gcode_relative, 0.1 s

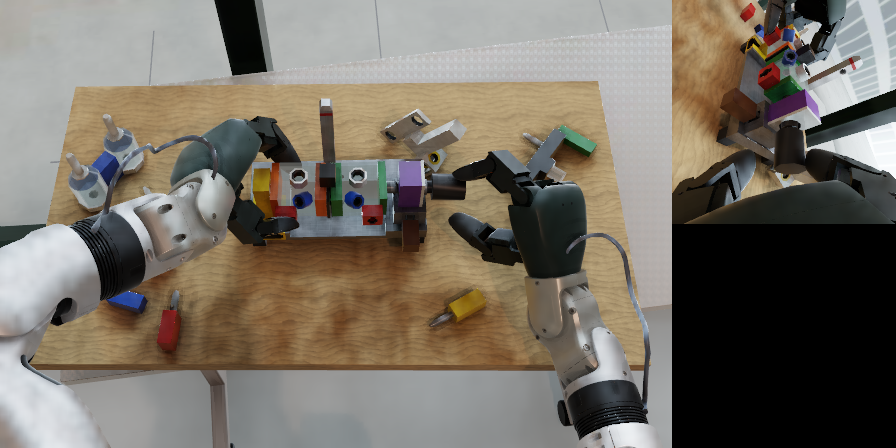R 365 -96 162, 46 83 -30, 56 -1 83, 39, tips -28 53 125, -25 99 122, -53 37 50. L 368 68 166, 0 -73 -69, 100 -2 2, 53, tips 22 49 121, 24 111 119, 49 35 46. Camera 1 3 803, 46 3 -89, 1 -100 -3

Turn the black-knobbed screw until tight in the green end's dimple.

T1 G91 G1 X0.0 Y0.0 Z0.0 A0.2 B0.0 C0.0 S45.3
T2 G91 G1 X0.0 Y0.0 Z0.0 A0.0 B0.0 C0.0 S8.2
